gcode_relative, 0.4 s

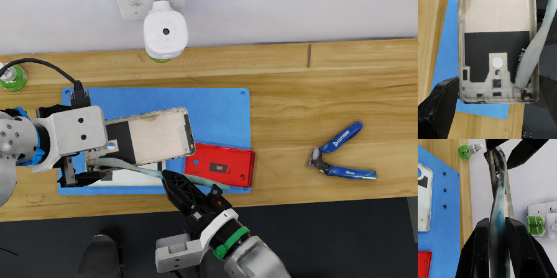R 208 21 182, 67 69 -28, 41 -3 91, 15. L 251 123 183, 11 -53 -84, -98 -21 1, 71. Camera 144 9 864, 18 -6 -98, 1 -100 6

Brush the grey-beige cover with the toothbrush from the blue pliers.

T1 G91 G1 X6.9 Y-35.4 Z0.7 A0.1 B0.0 C0.1 S0.0
T2 G91 G1 X0.0 Y0.0 Z0.0 A0.0 B0.0 C0.0 S29.2
